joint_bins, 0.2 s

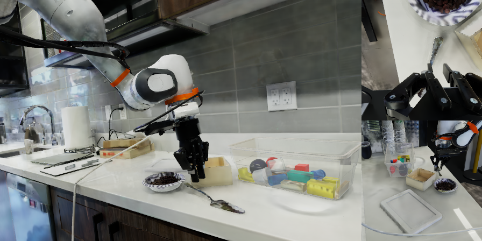R joints 37 24 -49 -125 18 143 69, 553 -146 61, 3 -14 -99, 100 -6 3, 28. Camera 16 -514 266, 79 61 -6, 60 -79 -9

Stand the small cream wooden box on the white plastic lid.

128 113 130 118 116 143 95 79
